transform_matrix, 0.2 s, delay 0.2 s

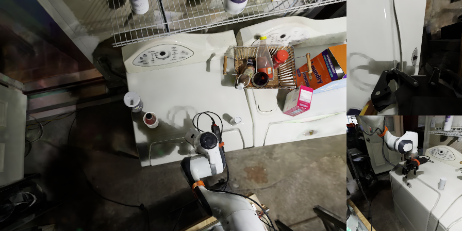R 519 -87 20, -1 0 -100, -97 25 1, 88. Camera 529 60 1134, 18 -9 -98, -42 -91 0
matrix: -0.251 -0.968 -0.011 0.519 -0.968 0.251 0.002 -0.087 0.001 0.011 -1.000 0.020; gripper: 0.088

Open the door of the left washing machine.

matrix: -0.250 -0.968 0.002 0.517 -0.968 0.250 -0.002 -0.087 0.001 -0.002 -1.000 -0.029
